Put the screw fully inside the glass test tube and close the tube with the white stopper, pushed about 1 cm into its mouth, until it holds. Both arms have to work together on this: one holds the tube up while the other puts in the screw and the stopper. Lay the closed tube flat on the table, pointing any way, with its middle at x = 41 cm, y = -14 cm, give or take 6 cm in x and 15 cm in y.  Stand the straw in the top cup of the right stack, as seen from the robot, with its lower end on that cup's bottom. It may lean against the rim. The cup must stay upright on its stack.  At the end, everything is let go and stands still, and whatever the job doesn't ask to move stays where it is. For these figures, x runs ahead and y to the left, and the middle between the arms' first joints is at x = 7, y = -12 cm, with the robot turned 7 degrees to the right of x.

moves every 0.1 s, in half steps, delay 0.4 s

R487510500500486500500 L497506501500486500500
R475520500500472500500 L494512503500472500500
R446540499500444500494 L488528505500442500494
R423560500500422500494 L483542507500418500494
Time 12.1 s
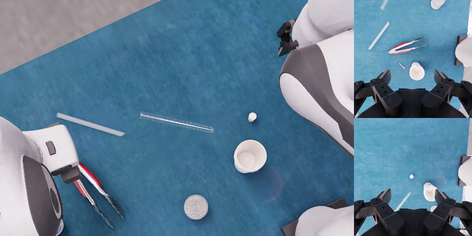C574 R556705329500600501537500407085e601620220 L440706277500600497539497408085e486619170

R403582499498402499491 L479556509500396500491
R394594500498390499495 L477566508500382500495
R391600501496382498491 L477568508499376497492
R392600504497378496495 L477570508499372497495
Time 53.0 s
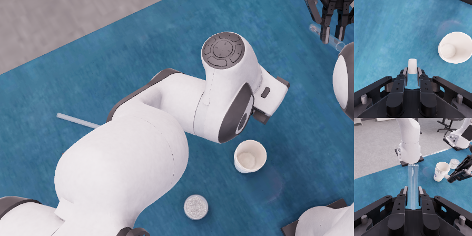C574 R578717354498564423400497500019e573626297 L541741324535594503465516408018e469620239

R340534452522496536490 L449460451450388487490
R340532447522496539490 L454456451447390485490e615490368
R343532447522496539490 L455454452446390483490e600498379
R346532448524496540490 L459452454443390479490
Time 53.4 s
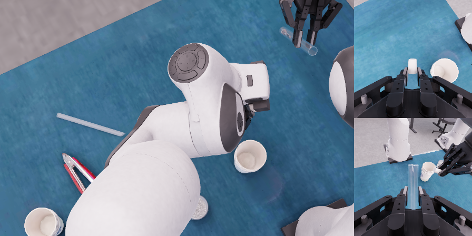C574 R561720352490565425401484499019e572625296 L537735321544589506517498402018e476615227

R348534449524496540490 L463450454440392477490
R349534452524496540490 L469448452437394474490
R359532455525496538490 L471448451435396473490
R367532457524496535490 L473448452433398472490
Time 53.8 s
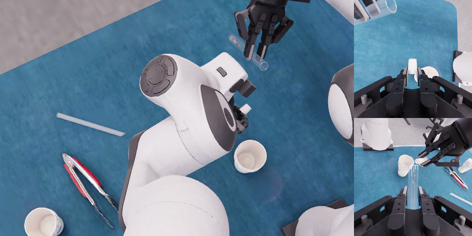C574 R531725346477568430407464495019e569623291 L530729316551586508568465436018e488613212

R399526465521496529490 L474448450430400470490
R426520473519496524490 L476448451428402469490
R464512483515498515490 L469456468428406469490
R490508493513500509490 L464464483428410469490
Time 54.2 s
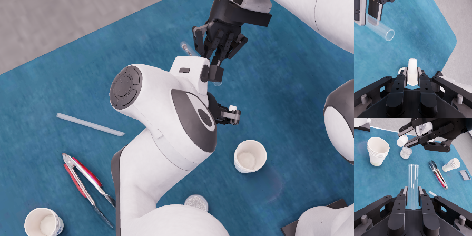C574 R507730340466568435415448490019e567622288 L524722311558581508581442493018e494614202

R505504496511500506490 L461488514450436476490
R509504496509500505490 L460508538468462483490
R509502496509500505490 L475514539484482487490
R509502496509500505490 L489514537489492490490
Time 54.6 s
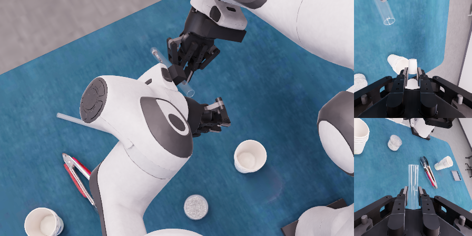C574 R499732338462568437419443487019e565622287 L518717309564576510563440549018e496615199

R508500493507500504490 L498512533495498493490
R505498494 L503508529
R505498496 L505506525
L503506524
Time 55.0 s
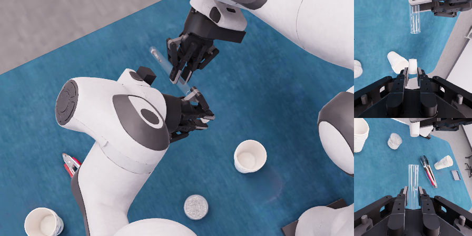C574 R500732338462569438419443486019e565622286 L512719312566574512554442561018e494614202

L501506523
R497502501 L500506522
R496504503 L502504517
R496504503 L504500514
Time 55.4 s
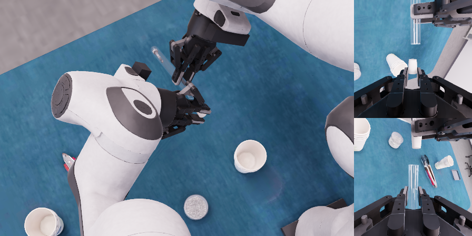C574 R501732337460569440420442485019e567621285 L511721315567573512553442562018e490613208

R496504503 L506498510
R498502504 L507498508
R498502504 L506498505
R500502504 L506498505
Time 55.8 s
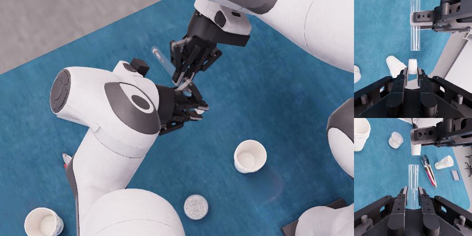C574 R501732337461570440420442485019e567620284 L510722317567573512553442562018e488613210

R498502504 L504498505
R498502504 L503498504
R498502504
R498502504
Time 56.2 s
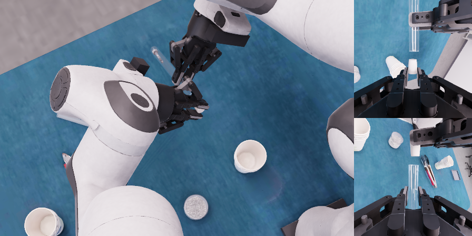C574 R501732337461570440420442485019e567620284 L511721318568573511553441562018e487613211

R498502504
hold
hold
hold
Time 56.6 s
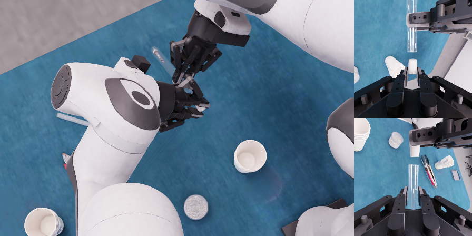C574 R501732337461570440420442485019e567620284 L511721318568573511553441561018e487613211

hold
hold
hold
L501504503
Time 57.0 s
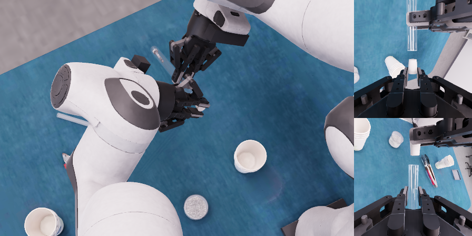C574 R501732338461570440420442485019e566621285 L511721318568573511553441561018e487613211

L498510508
L496512512
L493512517
L492512519
L492510519
L493510517
L493508517
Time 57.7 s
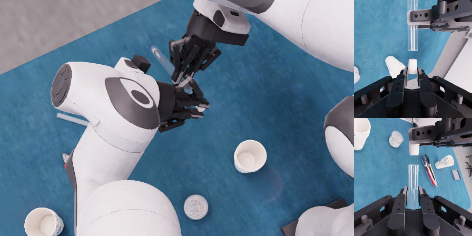C574 R500732338461570440420442485019e566621285 L511722318568573510553442562018e486613212

L494508515
L494508515
L494508515
L494510515
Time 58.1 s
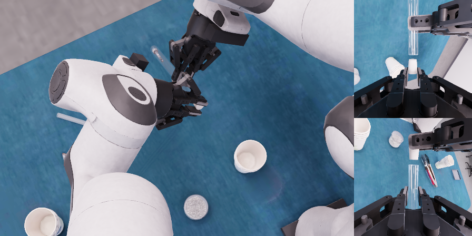C574 R500732338461570440420442485019e566621285 L510723320568572510553442562018e483613215

L494510515
L494510515
L493510517
L492510516
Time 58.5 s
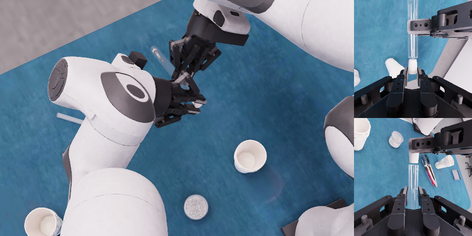C574 R501732338461570440420442485019e566621285 L509723321568572510553442562018e482613216

L492510516
L492510516
L493510512
L494508511
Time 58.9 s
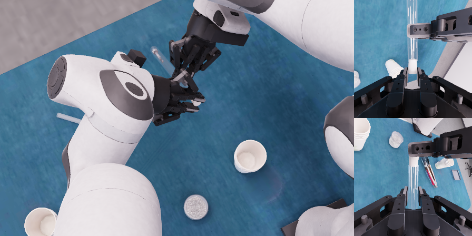C574 R501732338461569440420442485019e566621285 L509724322568572510553442561018e480613217

L495508509
L495506509
L498506508
L499504506
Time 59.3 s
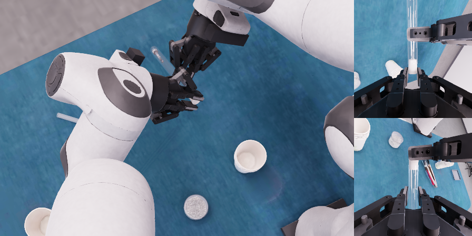C574 R500732338461569440420442485019e566621285 L508725323569572510553441562018e478613219

L498504504
L498504504
L496504503
L496504503
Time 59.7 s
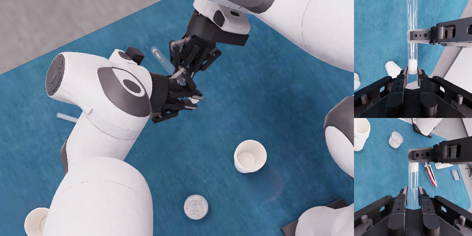C574 R501732338461569440420442485019e566621285 L508725324568572510553441562018e478613219

L496504503
R497498496 L497504501
R497498496 L497502501
R497498496
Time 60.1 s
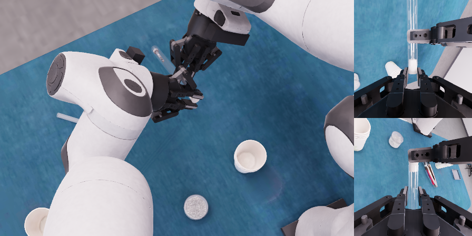C574 R501732338461569440420442485019e566621285 L508725324568572510553441561018e478613219

R498496495
R498496495
R500496496 L497502501499500502520
R500496496 L497502501499500502520
R500496496 L497502501500500500520
L502498496498500499513
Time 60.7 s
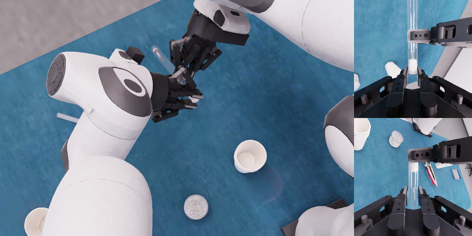C574 R501732338461570440420442485019e566621285 L508725324568572511553441562018e477613220

R505502507 L505496496
R507504508 L505494496
R507506508 L505494496
R507506508 L505494496
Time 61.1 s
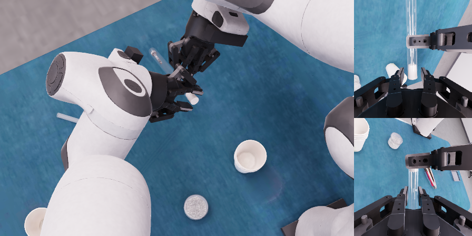C574 R500731337461569439420442484019e566621285 L507726325567573511553442562038e477613220

R506506505 L505494496
R503506504 L503496495
R501506503 L503496495
R500506500 L503498495
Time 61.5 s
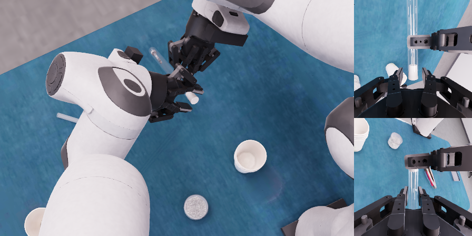C574 R500731337461569439420442485019e566621285 L507726325567573511553442562038e477613220

R500504500 L510488481
R500504500 L519480465
R499504502 L506478446514516507500
R499504502 L488482433529530513500
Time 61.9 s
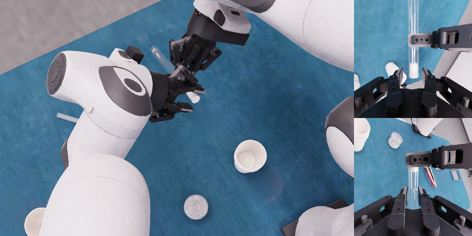C574 R501731338461569439420442485019e566621285 L508726324568573510553442562038e478613219

R492516511506496501490 L439508452550554522500
R485526524512492502490 L399530476562572524500
R497542501535472507490 L371548500567588526500
R512554477555450511490 L358560516567596524500
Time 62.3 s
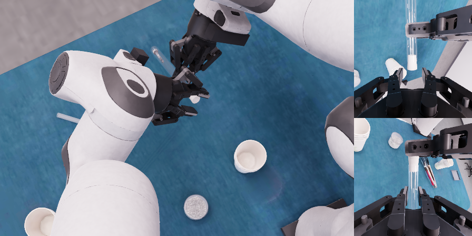C574 R501732338461569440420442485019e566621285 L509723319567574507560440553038e481613216

R528558442571430510490 L358568529565600518500
R540552415579416510490 L364570539562604515500
R550542397580406506490 L369572546560606511500
R557534392578402503490 L372572550558608510500
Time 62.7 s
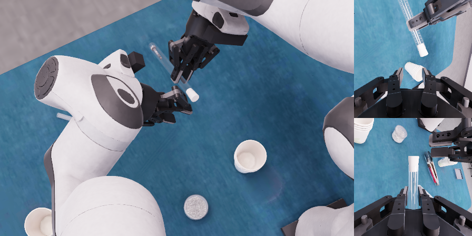C574 R500737340464576446423443471019e566620283 L494727316558582504581442511038e481613215

R563536393573398495490 L374572551555610507500
R566540397569396489490 L374572551554612506500
R556570414556412489490 L374574551550614504500
R544596433542428488490 L371574552548614503500
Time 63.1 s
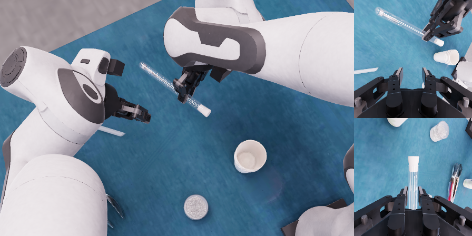C574 R506749328485595472453468418019e571616272 L470736319547588498574459447038e466615224

R530600459524456492490 L373576553545616501500e387564565
R516596482512476495490 L373578553543616500500e394570564
R503576499504490497490 L385586550537610499500
R495558509 L399594546531602496500
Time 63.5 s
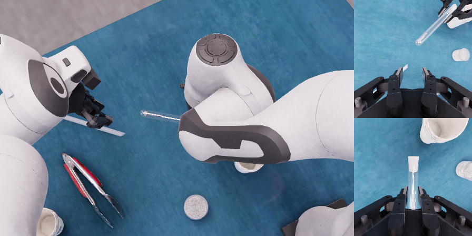C574 R513757316498600495490495401019e574613265 L452744322540591493540476411038e452619231

R493546510 L439596538521572495500
R492538511 L473594531513544493500
R489532512 L499572524508524493500
R491530513 L508550523507516495500
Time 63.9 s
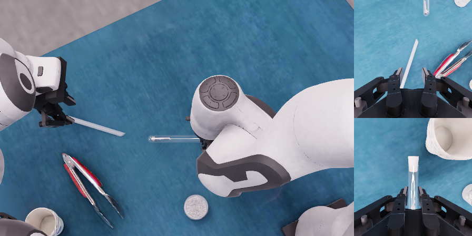C574 R516769312500600500500500400019e568615269 L430754327531594489484494402038e438627238

R492526511 L508530520507512495500
R492524511 L505520516508510497500
R492524511 L501518514506508497500
R492522511 L503520511505506498500
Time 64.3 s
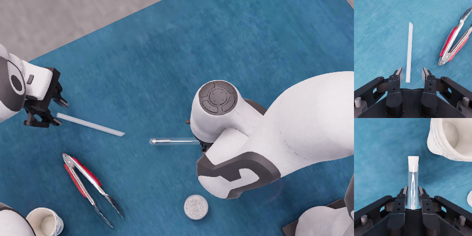C574 R516773313500600500500500400019e564617272 L428762328532594488472497404038e432633242

R493518510 L504518509504506497500
R493514510 L505516507
R493510510 L503510506
R493508510 L502504505
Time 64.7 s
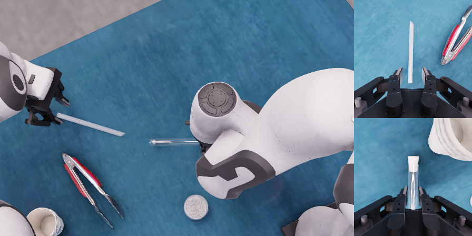C574 R516775313500600500500500400019e562618274 L427763329531594488470498405038e431634243

R493508510
R495508509 L500496500
R496508507 L501496498
R500504504 L501496498
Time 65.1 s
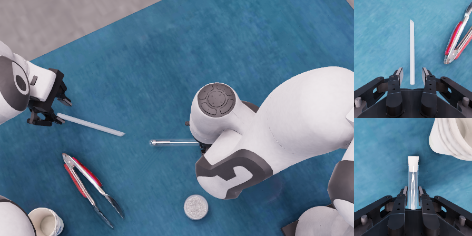C574 R515776313500600500500500400019e561619275 L428765330532594489468499405038e431635244

L502496496
L502496496
L502496496
L502496496
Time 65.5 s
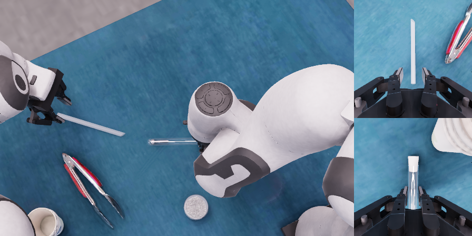C574 R515777314500600500500500400019e560619276 L428765331532594489468500405038e431635244

L502496496
R503498499500500500525 L502496496
R503498499500500500525 L502496496
R503498499500500500525 L500496496
R501498498500500500516 L500496496
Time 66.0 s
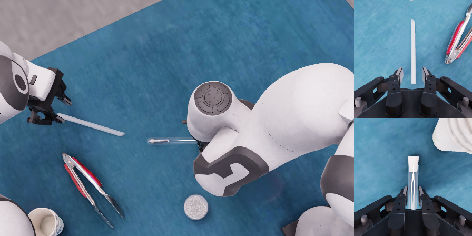C574 R514777314500600500500500400019e560619276 L428765331533594489469500405038e431635244

R501498498500500500507 L500496496
L500496496
L500498496
L502498496
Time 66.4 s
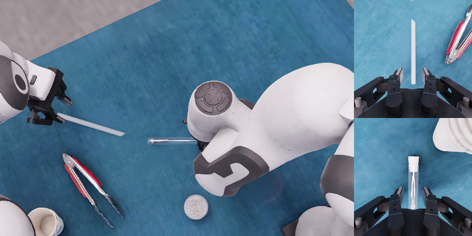C574 R515777314500600500500500400044e560619276 L428765331533594489469500405038e431635244

L503500495
L503500495
L502500496
hold
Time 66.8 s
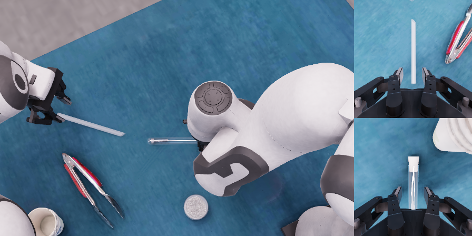C574 R515777314500600500500500400044e560619276 L428764331532594489469500405038e431635244

R501478498 L504514497
R501458498 L507528495
R503414499 L510542494
R508378497 L511552497
R518344500 L510560503
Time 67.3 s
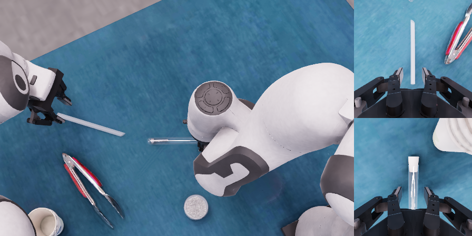C574 R515777314500600500500500400044e561619275 L428764330532594489468499405038e431635244

R529324501 L510566507
R554326508 L508560511
R578334514 L504554514
R614372524 L501544516505498503500
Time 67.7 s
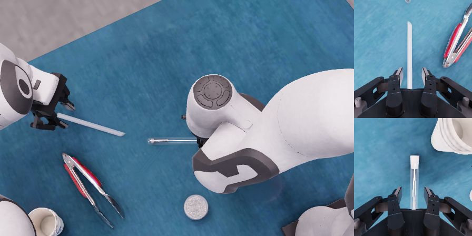C574 R514765315501600500500500400044e570615267 L430768327533593487468498405038e431636244

R639408532 L499540515504498505500
R657448537 L496532516504500505500
R662476540 L494528515
R662492540 L494524515
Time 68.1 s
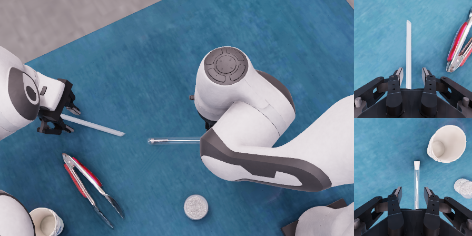C574 R524740320501600501498501400044e591612250 L432773327534593488469499405038e430637246

R658500543497494501500 L494524515
R644514540497494501500 L494524515
R633526539497494501500 L497520514
R599534527 L499516511
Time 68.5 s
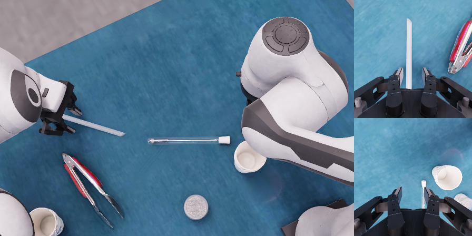C574 R548735328500600501498501400044e601614240 L432774327534593488469499405038e429638246

R568540522 L498508508
R535534516 L496500507
R514524512 L496496507
R503514511 L497498505
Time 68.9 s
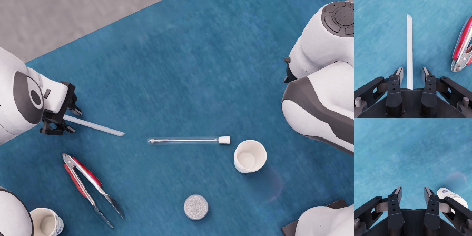C574 R568738333500600500498500400044e603615237 L432777328532594489468500405038e428639247

R502508510
R502504510
R502504510
R502504510 L500498496
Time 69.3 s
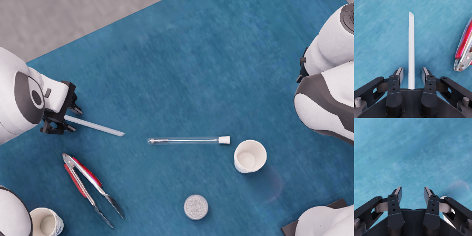C574 R571741333500600500498500400044e602615239 L432777329532594490469500405038e428640247

R503502508 L499498497
R502502505 L499498497
R502500505 L499498497
R500498504 L501498498
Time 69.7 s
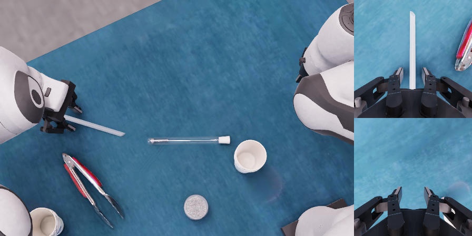C574 R570742334500600500500500400044e602614240 L432778329532594490469500405038e428640248

L501498498
L501498498
L501498498
hold
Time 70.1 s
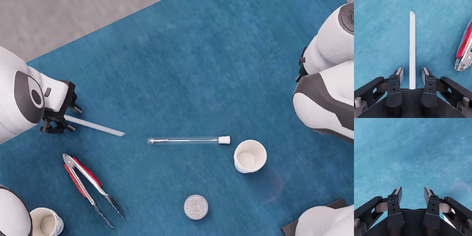C574 R571742335500600500501500400044e601614241 L432778329532594490469500405038e428640248

hold
hold
hold
hold
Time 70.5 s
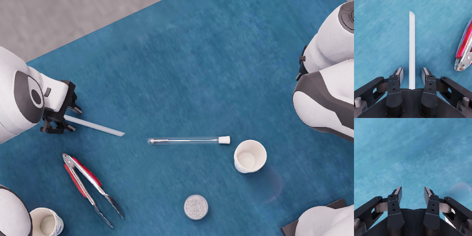C574 R571742335500600501500501400044e601614241 L432778329532594489469500405038e428640248

hold
L501498498500500500462
L501498498500500500462
L501498498500500500464
L500500496500500500474
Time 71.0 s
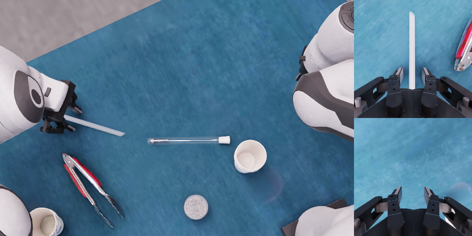C574 R571742335500600500500500400044e601614241 L432777329532594489469500405038e428640248

L500500496500500500484
L500500496500500500490
L500500496500500500489
L500500496500500500489
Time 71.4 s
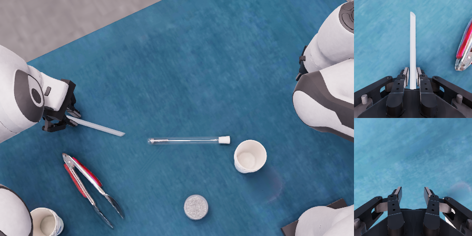C574 R571742335500600500500500400044e601614241 L432777329532594489469500405011e428640248

L500500496
L500500496
L500500496
L500500496
L497478496
L495456497
L497410496497496501490
L500368500497494501490
L539348491485478503490
L574344480473462508490
L618368465459446513490
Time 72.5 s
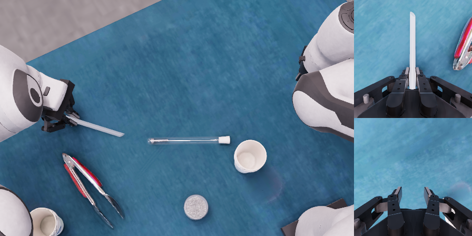C574 R571742335500600500500500400044e601614241 L431775328532594488469499405011e430638246

L647396453452436518490
L661416447448432522490
L665428444446430526490
L662430445446428530490
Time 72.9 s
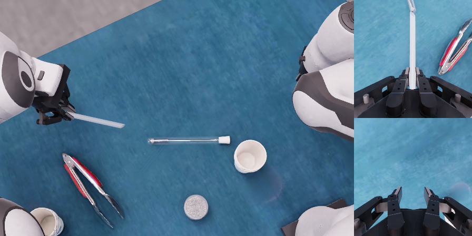C574 R571742335500600500500500400044e601614241 L437754326532593481483486402011e438629241

L657430447447428533490
L656428449447428536490
L655428450448430538490
L657426451448432543490
